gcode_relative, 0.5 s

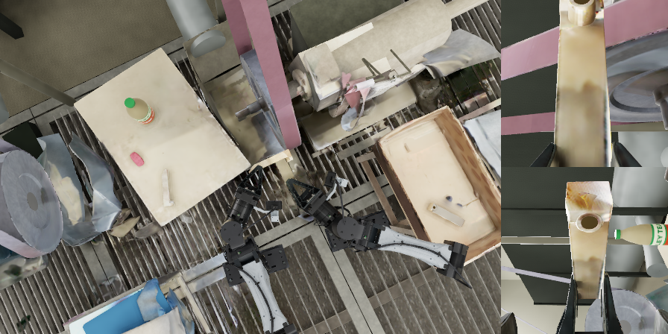R 220 7 308, 87 49 3, 4 -1 -100, 71. L 281 84 305, 74 -68 3, 3 -1 -100, 27. Camera 222 127 1487, 6 -2 -100, -32 -95 0

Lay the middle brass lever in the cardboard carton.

T1 G91 G1 X13.0 Y8.2 Z0.3 A0.2 B0.0 C0.2 S97.8
T2 G91 G1 X-0.5 Y-0.5 Z0.5 A0.1 B-0.2 C-0.3 S0.0
